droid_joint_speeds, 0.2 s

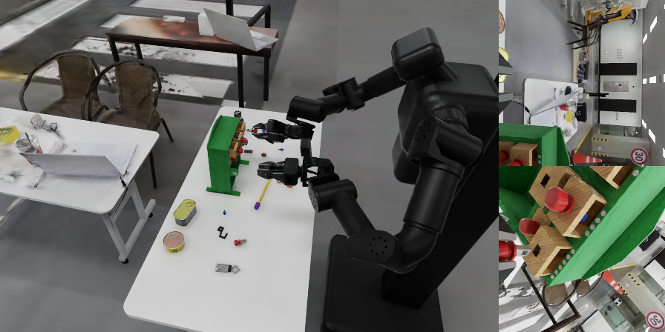R joints -41 -20 56 -103 -56 68 -77, 558 -95 225, 90 -29 -34, 4 -71 71, 20. L joints -21 54 -60 -125 49 -2 65, 479 167 268, 99 5 -11, 5 -100 1, 18. Camera 330 950 1042, 17 -70 -69, -97 -24 0

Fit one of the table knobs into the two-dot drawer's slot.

[-0.03, -0.03, 0.05, 0.02, 0.06, -0.02, 0.09, 1.00, 0.00, 0.00, 0.00, 0.00, 0.00, 0.00, 0.00, 0.83]
